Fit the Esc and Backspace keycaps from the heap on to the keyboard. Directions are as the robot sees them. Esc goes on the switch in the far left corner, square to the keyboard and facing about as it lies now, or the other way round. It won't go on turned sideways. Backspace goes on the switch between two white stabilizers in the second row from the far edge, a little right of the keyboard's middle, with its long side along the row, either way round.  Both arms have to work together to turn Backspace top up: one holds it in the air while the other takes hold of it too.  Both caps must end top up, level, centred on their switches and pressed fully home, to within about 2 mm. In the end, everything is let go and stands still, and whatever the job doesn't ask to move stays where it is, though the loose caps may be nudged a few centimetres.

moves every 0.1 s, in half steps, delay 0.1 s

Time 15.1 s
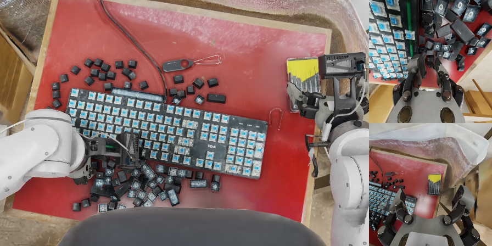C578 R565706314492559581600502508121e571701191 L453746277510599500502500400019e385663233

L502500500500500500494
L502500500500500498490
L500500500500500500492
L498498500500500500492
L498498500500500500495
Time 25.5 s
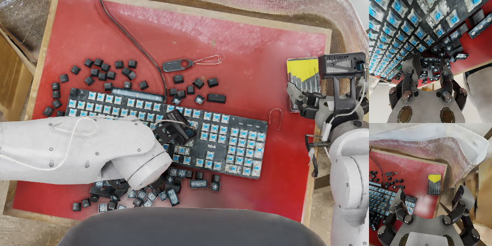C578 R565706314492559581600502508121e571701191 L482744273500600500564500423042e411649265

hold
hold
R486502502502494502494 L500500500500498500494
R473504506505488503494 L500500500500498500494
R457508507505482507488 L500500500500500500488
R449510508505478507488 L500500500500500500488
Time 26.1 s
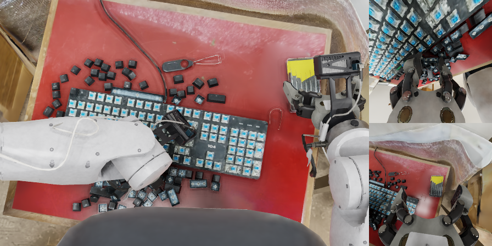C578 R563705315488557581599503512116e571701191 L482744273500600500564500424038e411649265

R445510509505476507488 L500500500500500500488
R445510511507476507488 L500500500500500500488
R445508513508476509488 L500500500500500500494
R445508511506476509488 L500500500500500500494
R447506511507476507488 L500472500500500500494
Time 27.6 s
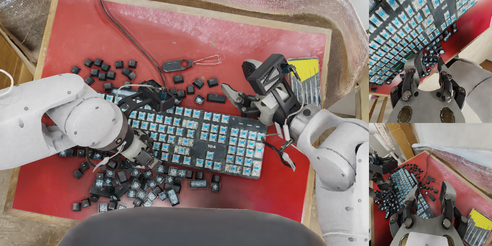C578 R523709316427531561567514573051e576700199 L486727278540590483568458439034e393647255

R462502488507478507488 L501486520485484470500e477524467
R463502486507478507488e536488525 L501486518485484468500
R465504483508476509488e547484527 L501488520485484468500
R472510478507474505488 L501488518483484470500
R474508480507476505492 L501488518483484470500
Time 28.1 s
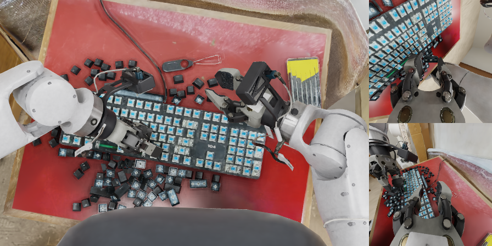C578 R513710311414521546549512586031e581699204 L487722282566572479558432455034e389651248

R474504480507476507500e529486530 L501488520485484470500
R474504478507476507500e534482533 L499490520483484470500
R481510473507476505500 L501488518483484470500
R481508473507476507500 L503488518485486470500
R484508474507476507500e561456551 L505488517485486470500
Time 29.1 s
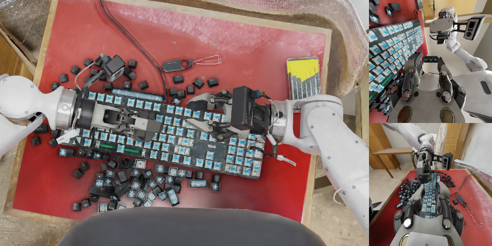C578 R502711297400503507508504600025e596686224 L490715291597518487517402490034e392664242

R483508484506486501500 L504494510489492482500
R482504491502492502500 L501496508494494487500
R481500495e502482524 L501496504496496490500
R484500499e506478525 L501496504497498492500
R488502498 L500496502497498494500
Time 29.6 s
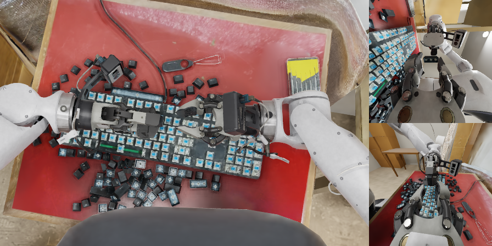C578 R497712294400501499499502600025e596682231 L490713294600504492504400498034e395668241

R488500500 L501496504497496494500
R486500498500498500500 L501496504497496494500
R488498498e502480524
R494500499e505480521
hold
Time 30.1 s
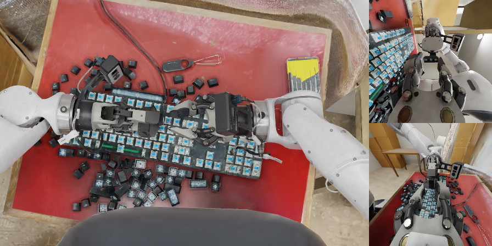C578 R494712294400501498498502600025e596680234 L490713294600501494501400500034e396669241

R503500504
hold
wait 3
R496500503502498500500
R492502503
R486502502500496502500
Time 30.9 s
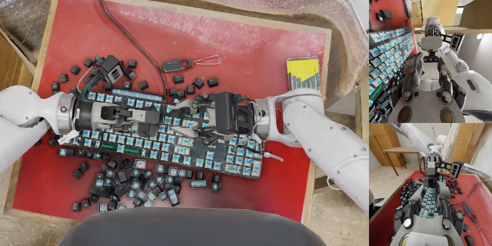C578 R494712294400501498498501600025e596678236 L490712294600500494500400500034e396669241

R484502499e490484528
R484502501500496500500e493478530
R488504498502496498500
R488500500
R489500498
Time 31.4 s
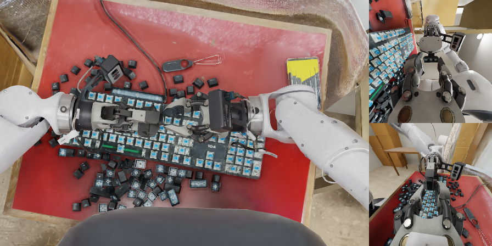C578 R492713295400501496496500600025e595676240 L490712294600500494500400500034e396669241

R494500499e499492508
Re501492508
hold
hold
hold
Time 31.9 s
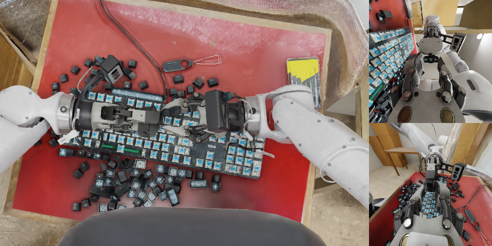C578 R490713295400501495495500600025e594675241 L490712294600500494500400500034e396669241

R500500500500500500494
R500500500500500500494
R500500500500500500488
R500500500500500500489
R500500500500500500491
R500500498500500500492
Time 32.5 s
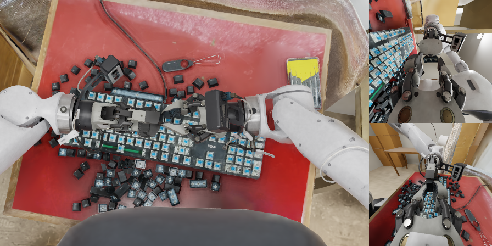C578 R490713295400501495495500600015e594675241 L490712294600500494500400500034e396669241

R500500500500500500495
R500500500500498500495
R500500500500498500504
hold
hold
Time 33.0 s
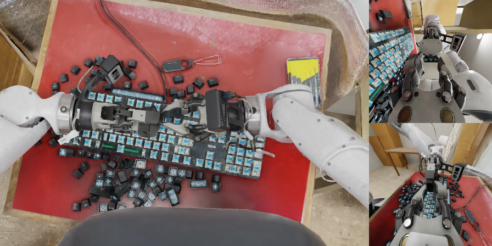C578 R491713295400500495495500600015e594675241 L490712294600500494500400500034e396669241

hold
L500500500500500500521
L500500500500500500521
L500500500500500500515
hold
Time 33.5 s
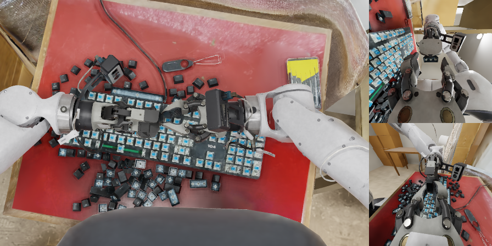C578 R491713295400501495495500600015e594675241 L490712294600500494500400500052e395669240

hold
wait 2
R516502499499502494500 L476500500
R533506501500502488500 L450500502
R533508505500504478500 L430498507501492508500
R521510507500506472500 L428492507505484515500
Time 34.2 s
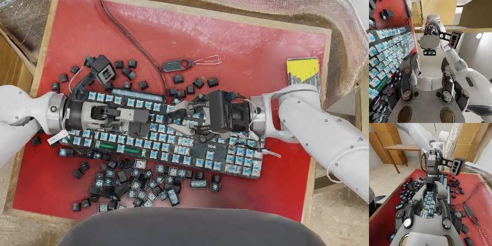C578 R494714294400507495495501600015e597673241 L484712295600501495501400500054e393668239

R511502504501504480500e528464508 L448490502504488514500
R511504504502504475500e526458512 L455488499503486516500
R512514502501504465500 L454486501503480522500
R511510502500506464500 L443482501506476525500
R511510504500506464500 L449480498506478525500
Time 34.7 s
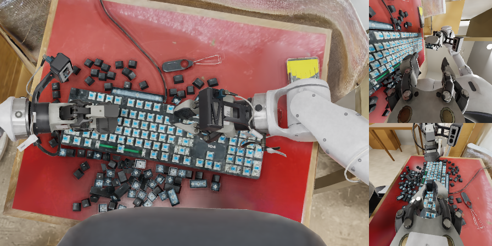C578 R497718296406533500501502600015e604665242 L470710297598517512518402498054e380656230

R509510503500504464500 L457484497503482520500
R509510503500504464500 L465486497503486516500e476462463
R507510503500506464500 L483494497502494510500
R507508503501506465500 L497496496
R504508501501504465500 L502500498
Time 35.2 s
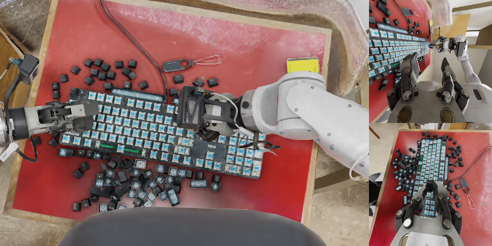C578 R499722297420560504506502600015e606659244 L461707297592530525532405498054e373646222

R504510501500504464500
R502510500500504464500
R500508500501504465500
R500510500499504466500
R502510500498504464500
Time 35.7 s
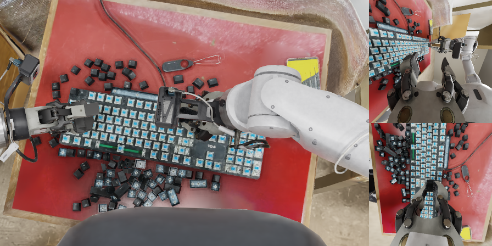C578 R502726297447585507512499599015e600654251 L462707297592530525532405498054e373646222

R502512502500504464500
R502512502500504464500e446502529
R502514502498504464500e442504528
R498516500499506466500
R500520500498506464500
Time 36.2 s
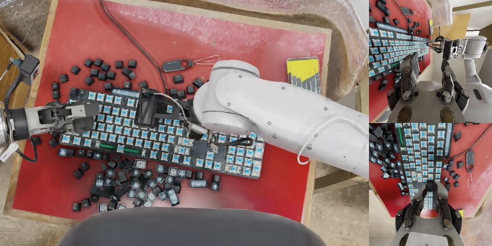C578 R504730298479597508516495599015e588652259 L462707297592530525532405498054e373646222

R502520500498504464500
R498520500500502478500
R496518499500500490500e470482513
R500516498e483478511
R503512504
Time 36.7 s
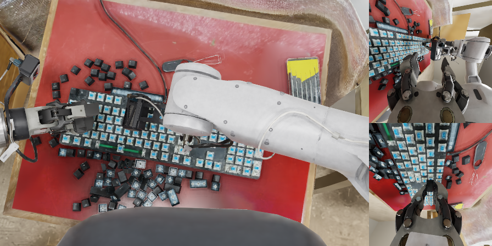C578 R505735298499600508517492598015e575651264 L462707297592530524532405498054e373646222

R502512502499502496500
R502514500
R499514496
R501510496e491488506
R499506496e493486505
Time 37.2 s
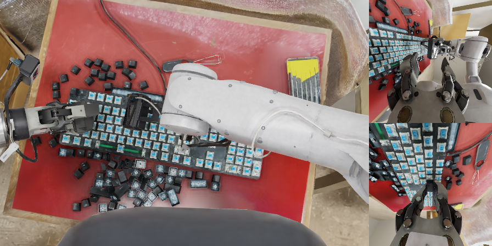C578 R505737299501600508518492598015e573649264 L462707297592530524532405498054e373646222

hold
hold
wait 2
R500504500500500498500
R500508500
R500510498
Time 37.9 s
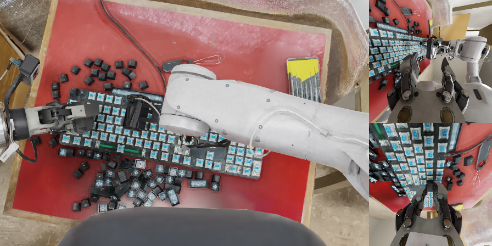C578 R505738299502600508518492598015e572648265 L462707297592530524532405498054e373646222

R502512498
R502512498
R502512500e492490503
R500512500e490488504
R500508500
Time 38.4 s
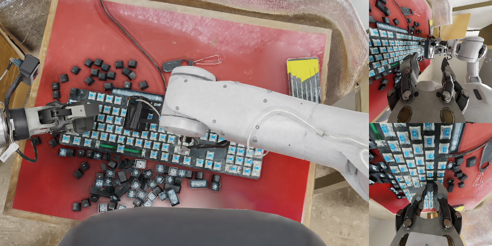C578 R505740299502600507518492598015e571648265 L462707297592530524532405498054e373646222

R500506500
R500506500
R500506500
R500506500
R500506500
R500506500
R500506500
R500506500
R500506500
R500506500
R500504500500498500516
R500504500500498500516
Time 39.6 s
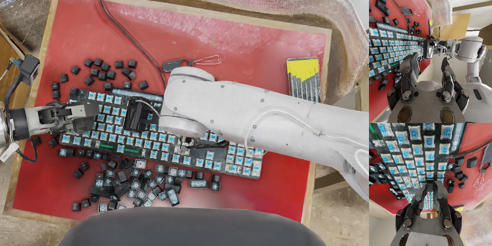C578 R505741299502600508517492598017e570647266 L462707297592530524532405498054e373646222

R502494498500500500511
R499484494
R505442495
R510404498
R531392505
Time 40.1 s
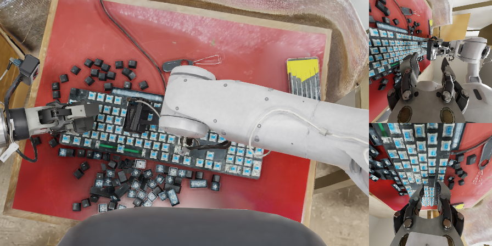C578 R506735297503600507517493598029e573644266 L462707297592530524532405498054e373646222

R552398508
R542440509e539450494
R515476508e512472498
R504498501
hold
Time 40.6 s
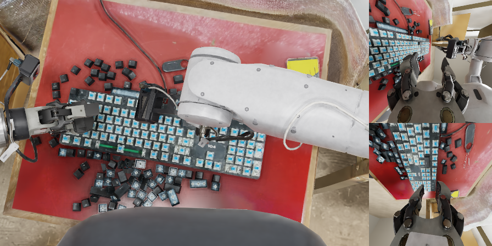C578 R513720298502600508517492598029e581634265 L462707297592530524532405498054e373646222

hold
hold
hold
hold
hold
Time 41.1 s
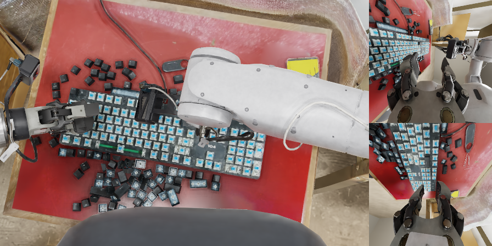C578 R513720298502600508517492598029e581633265 L462707297592530524532405498054e373646222

hold
hold
hold
hold
hold
